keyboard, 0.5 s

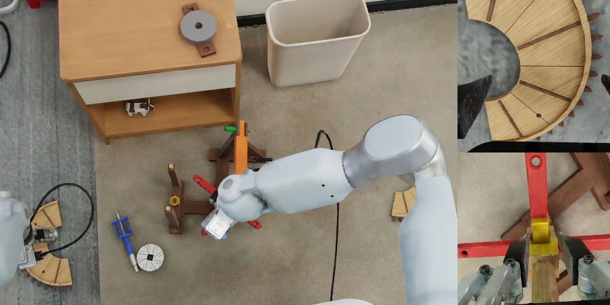R -17 1321 316, -14 97 17, -78 -22 58, 30. L -529 1411 232, -12 99 -3, -95 -12 -28, 99. Camera 1443, 0 94 34, 100 0 0

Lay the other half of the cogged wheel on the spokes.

R> d32 r79 s6 k5 q2 z42 L> a4 f22 s1 x1
